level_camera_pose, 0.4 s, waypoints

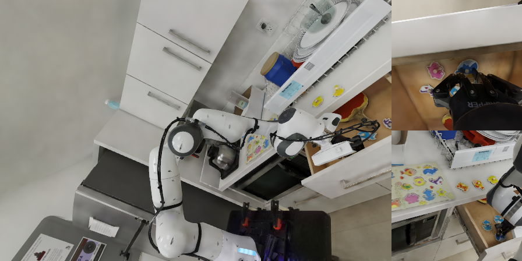R -23 715 648, 0 100 -1, -83 0 55, 32. Camera 567, -32 16 93, 46 89 0
R494679412500600499417500555032

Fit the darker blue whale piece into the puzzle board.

R494679412500600500417500556000
